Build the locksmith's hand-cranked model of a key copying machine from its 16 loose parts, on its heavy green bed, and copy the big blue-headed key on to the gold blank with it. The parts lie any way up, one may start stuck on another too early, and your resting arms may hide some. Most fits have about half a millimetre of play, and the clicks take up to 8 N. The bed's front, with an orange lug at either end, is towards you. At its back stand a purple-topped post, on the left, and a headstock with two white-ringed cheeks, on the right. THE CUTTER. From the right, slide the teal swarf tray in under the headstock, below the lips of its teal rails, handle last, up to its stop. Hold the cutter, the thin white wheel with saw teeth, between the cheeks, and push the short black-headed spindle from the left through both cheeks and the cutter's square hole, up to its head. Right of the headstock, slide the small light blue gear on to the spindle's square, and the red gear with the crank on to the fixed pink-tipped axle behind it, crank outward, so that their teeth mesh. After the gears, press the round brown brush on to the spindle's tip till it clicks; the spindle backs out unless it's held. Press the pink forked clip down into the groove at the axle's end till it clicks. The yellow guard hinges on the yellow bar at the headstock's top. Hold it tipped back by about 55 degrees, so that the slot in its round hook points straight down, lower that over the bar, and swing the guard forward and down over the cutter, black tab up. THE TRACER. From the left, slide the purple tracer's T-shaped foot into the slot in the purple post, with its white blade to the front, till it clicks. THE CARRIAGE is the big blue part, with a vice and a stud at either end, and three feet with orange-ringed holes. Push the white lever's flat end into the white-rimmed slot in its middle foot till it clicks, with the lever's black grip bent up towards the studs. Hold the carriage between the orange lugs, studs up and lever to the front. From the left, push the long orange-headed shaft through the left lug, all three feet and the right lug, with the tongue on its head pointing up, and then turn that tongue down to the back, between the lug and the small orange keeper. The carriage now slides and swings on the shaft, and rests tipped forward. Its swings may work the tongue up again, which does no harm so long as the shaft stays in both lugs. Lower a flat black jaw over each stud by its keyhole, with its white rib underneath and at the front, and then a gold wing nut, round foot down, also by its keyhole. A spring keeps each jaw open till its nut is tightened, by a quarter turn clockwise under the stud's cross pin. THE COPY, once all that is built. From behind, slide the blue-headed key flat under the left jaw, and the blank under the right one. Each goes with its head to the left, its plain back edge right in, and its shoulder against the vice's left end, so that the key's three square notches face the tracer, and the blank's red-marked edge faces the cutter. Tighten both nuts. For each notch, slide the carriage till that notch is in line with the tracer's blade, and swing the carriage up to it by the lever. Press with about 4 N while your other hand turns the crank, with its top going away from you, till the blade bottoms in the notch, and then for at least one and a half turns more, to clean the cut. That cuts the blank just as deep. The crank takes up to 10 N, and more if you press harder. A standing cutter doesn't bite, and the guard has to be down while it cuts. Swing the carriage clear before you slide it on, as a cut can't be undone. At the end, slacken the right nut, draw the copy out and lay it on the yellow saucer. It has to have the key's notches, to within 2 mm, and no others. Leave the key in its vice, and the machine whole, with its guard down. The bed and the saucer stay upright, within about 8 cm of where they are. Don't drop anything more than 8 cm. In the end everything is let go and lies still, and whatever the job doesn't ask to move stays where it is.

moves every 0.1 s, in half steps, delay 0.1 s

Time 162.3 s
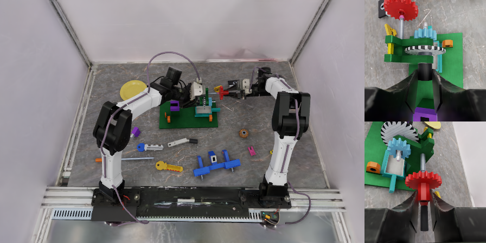C561 R539714407402520510500454589019 L508712392581557516504522403024

hold
R497502501
R496502500
R494502499
R492500499
R493498501
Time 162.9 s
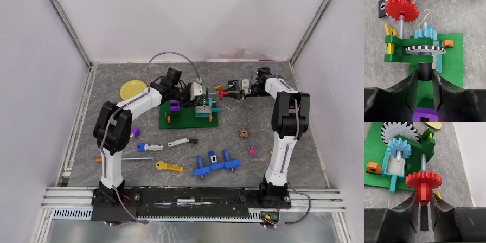C561 R538715407402520509499454589019 L508712392581557516504522403024

R492496503
R492498503
R493498501
R491498501
